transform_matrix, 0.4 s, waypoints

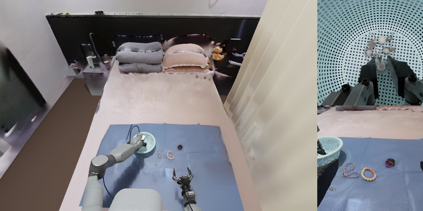R 427 -209 241, 96 14 -24, 14 -99 -2, 100. L 723 104 31, 46 -9 -89, -19 -98 0, 16. Camera -44 -68 1395, 68 3 -73, 4 -100 0
right matrix: 0.240 0.136 0.961 0.427 0.009 -0.990 0.138 -0.209 0.971 -0.024 -0.239 0.241; gripper: 0.100
left matrix: 0.870 -0.189 0.456 0.723 -0.165 -0.982 -0.092 0.104 0.465 0.005 -0.885 0.031; gripper: 0.016

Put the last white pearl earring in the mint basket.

left matrix: 0.836 -0.221 0.503 0.705 -0.187 -0.975 -0.118 0.109 0.516 0.004 -0.856 0.086; gripper: 0.022
